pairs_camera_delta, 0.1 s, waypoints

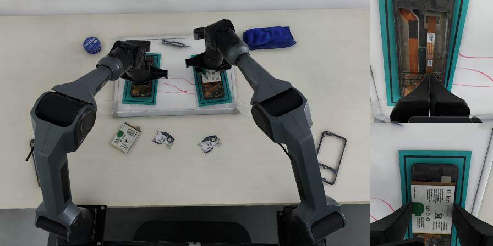R 83 -174 922, -1 23 97, 99 -12 3, 59. L -132 -131 919, 2 26 97, 100 2 -2, 0. Camera 847, -1 -33 -94

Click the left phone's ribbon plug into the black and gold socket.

R: position x=+3 y=+2 z=+7 rotation rx=+0.0 ry=+0.1 rz=+0.1 grip=-11 | L: position x=-6 y=+23 z=+13 rotation rx=-4.4 ry=-1.5 rz=+0.6
